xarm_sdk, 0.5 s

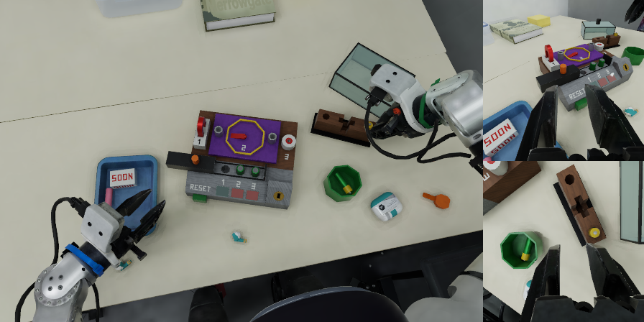R 319 -258 106, 24 27 -93, 58 -81 -8, 23. L 275 144 127, 61 -75 -25, -78 -63 0, 24. Camera 104 41 686, 34 -8 -94, -23 -97 0
right.set_servo_cartesian([318.6, -258.0, 105.8, -174.9, -20.5, 33.6])
right.set_gripper_position(236)
left.set_servo_cartesian([274.6, 144.3, 126.9, -179.2, -75.7, -51.7])
left.set_gripper_position(251)

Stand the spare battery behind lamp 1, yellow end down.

right.set_servo_cartesian([338.0, -282.9, 91.9, -179.9, -20.4, 31.1])
right.set_gripper_position(229)
left.set_servo_cartesian([274.7, 144.3, 127.0, -178.8, -75.8, -52.1])
left.set_gripper_position(256)
